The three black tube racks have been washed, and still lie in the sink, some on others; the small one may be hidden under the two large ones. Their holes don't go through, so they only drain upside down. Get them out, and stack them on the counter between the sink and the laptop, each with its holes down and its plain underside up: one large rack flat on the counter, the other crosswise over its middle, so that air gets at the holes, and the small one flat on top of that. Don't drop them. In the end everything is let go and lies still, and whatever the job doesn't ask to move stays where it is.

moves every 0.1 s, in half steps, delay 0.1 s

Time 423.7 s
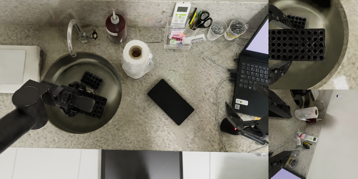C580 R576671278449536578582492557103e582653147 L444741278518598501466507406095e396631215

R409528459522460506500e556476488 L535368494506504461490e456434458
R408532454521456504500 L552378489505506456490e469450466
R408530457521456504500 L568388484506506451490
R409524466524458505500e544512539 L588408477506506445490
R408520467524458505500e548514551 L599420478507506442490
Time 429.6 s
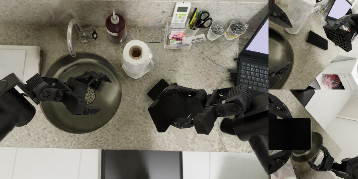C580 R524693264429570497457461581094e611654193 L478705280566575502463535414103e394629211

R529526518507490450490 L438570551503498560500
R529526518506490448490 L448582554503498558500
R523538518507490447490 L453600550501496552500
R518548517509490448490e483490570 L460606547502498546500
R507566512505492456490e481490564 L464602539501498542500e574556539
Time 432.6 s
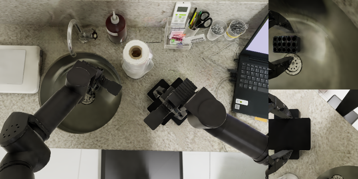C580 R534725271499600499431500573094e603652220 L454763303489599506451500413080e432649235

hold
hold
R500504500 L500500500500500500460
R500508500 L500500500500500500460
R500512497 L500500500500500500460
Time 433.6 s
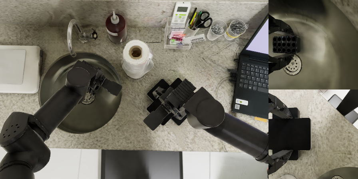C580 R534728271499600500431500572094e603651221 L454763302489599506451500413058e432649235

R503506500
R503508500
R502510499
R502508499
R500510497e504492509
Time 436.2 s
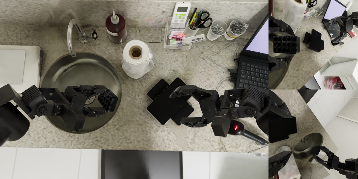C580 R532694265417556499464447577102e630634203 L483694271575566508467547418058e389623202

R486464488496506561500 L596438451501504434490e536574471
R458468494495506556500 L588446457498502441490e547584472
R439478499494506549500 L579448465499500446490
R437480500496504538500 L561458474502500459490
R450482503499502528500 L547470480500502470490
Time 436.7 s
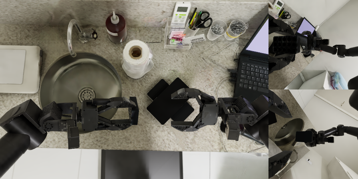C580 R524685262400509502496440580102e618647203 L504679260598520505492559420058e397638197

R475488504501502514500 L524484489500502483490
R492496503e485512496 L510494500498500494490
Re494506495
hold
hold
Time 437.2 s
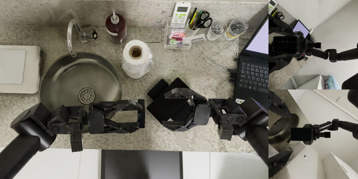C580 R519684263400500503502440580102e611653203 L509676258599510505498559419058e401643196

hold
hold
hold
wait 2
R468500501498500501480
R437500500494500502480
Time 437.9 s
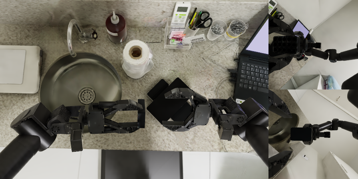C580 R518684263400500503503440580101e611653203 L509676258599510505498559419058e401643196

R432496496497498502483
R446498495500498503492
R462498499
R470500500
R484500499
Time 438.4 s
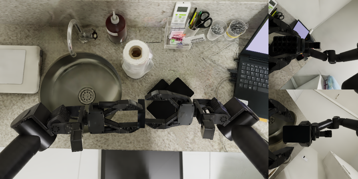C580 R505683263400498503503442582083e606656203 L509676258599510505498559419058e401643196

R492498499
hold
hold
R499500498502498499460
R499500498502498499460
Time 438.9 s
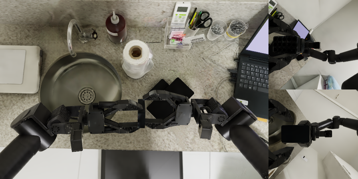C580 R504683263400498503503442581080e605656203 L509676258599510505498559419058e401643196

R498500501500500500460
R500500500500500500460
R500500500500500500460
R500500500500500500460
R500500500500500500460
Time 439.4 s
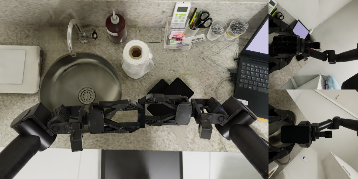C580 R504683263400499502503442581058e605656204 L509676258599510505498559419058e401643196

hold
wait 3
L499502498500500500540
R501500502 L499502498500500500540
R523500500 L493500500500500500540
R542500499 L486500501500498500525
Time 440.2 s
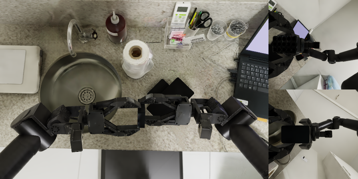C580 R504683263400498502503442581058e606655204 L509676257599510504498559419085e401643196

R556510505500500480490 L471500502500498500511
R564516512501498462490 L461500502
R559510515504494449490 L454500502
R549512518505492441490 L450498500
R546506521507492437490 L448498501
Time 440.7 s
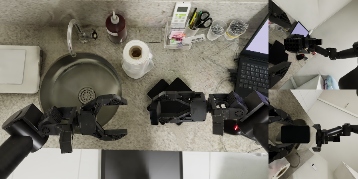C580 R518688266404528500484444581058e620646203 L501675257600509505499559419104e398640196

R546506521507494437490 L450498500
R543502520507492440490 L450496500
R542504523507492440490e504480532 L448496501
R541504524507494440490e488496541 L448496501
R536500525505494441490 L450494500
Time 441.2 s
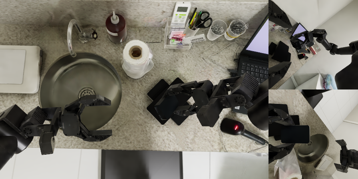C580 R531693271437578497449462577058e628635210 L489673256600509505499559419104e394634196

R532510523505492441490 L450494500
R529520526505492441490 L450494500
R514550519504492449490 L456496501
R503578518503494458490 L460496500
R500578507500496467490 L468496501
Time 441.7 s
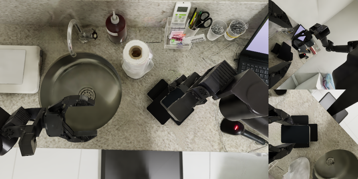C580 R540702277485599499432490573058e618638224 L478670256599509505499559419104e391629196

R498560504499498476490 L474500499
R500530503499500488490e482498523 L486500501
R498510501e498490514 L494502502
R506498505 Le502504493
R504500502
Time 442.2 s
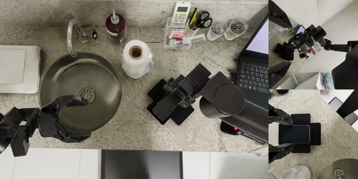C580 R540711278499600499431500572058e611640230 L474670256599510505498559419104e390627196

hold
hold
hold
hold
hold
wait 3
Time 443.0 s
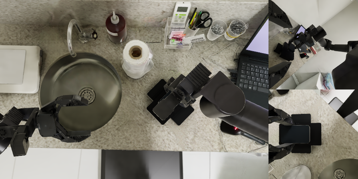C580 R540712278499600499431500572058e611640230 L474670256599510505498559419104e390628195

R502504499
R503510500
R502512499
R500512497
R499514498e503488510
R499512498e504486512
R505508504
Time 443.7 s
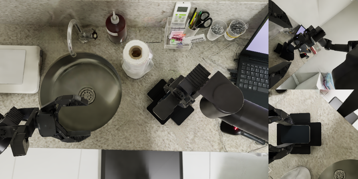C580 R540714278499600499431500572058e611639230 L474670256599510505498559419104e390628195

R502510503
R502512499
R499512498
R498512497
R498510497
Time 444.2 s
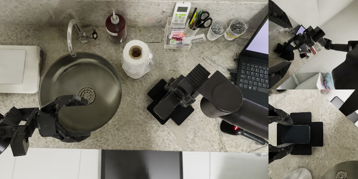C580 R541717279499600499431500573058e611638231 L474670256599510505498559419104e390628195

R498512497e500492507
R498512497e500492507
R503508500
R501508502
R500510500
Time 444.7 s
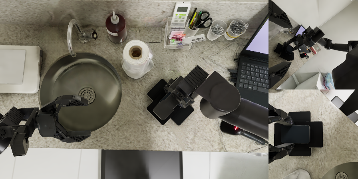C580 R541719278499600499431500572058e611638232 L474670256599510505498559419104e390628195

R497510500
R500500500
R500500500
hold
hold
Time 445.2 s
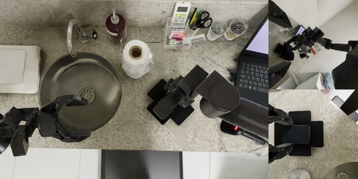C580 R541719279499600499431500573058e611638232 L474670256599510505498559419104e390628195

hold
R497500500500500500540
R497498500500500500540
R500484500500500500540
R500470500501500502526
R506442501501500502512
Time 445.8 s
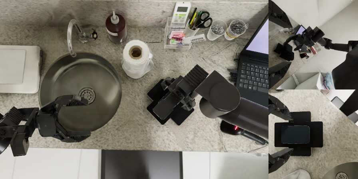C580 R541718278499600499431500572095e612637232 L474670256599510505498559419104e390628195

R512424499
R539422496
R568430487
R576444485e567442469
R566454485e558442471
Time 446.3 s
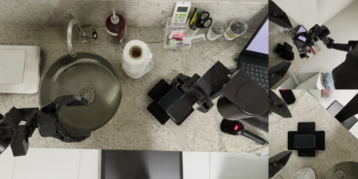C580 R550701276499600498431500572103e621630228 L474670256599510505498559419104e390628195

R554464489
R541472492
R520484497
R506494501
hold
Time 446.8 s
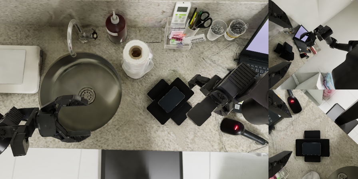C580 R561695273499600499431500573103e630621223 L474670256599510505498559419104e390628195

hold
hold
hold
hold
hold
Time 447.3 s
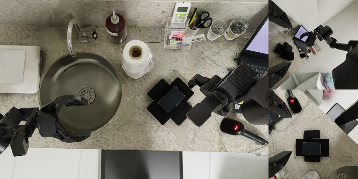C580 R561695273499600499431500572103e630621223 L474670256599510505498559419104e390628195

hold
hold
hold
hold
hold
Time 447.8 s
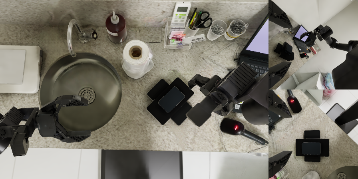C580 R561695273499600499431500572103e630621223 L474670256599510505498559419104e390628195

hold
hold
hold
hold
hold
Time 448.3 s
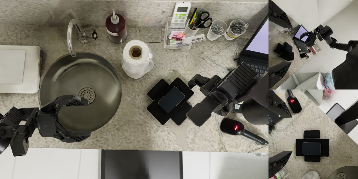C580 R561695273499600499431500572103e630621223 L474670256599510505498559419104e390628195

done
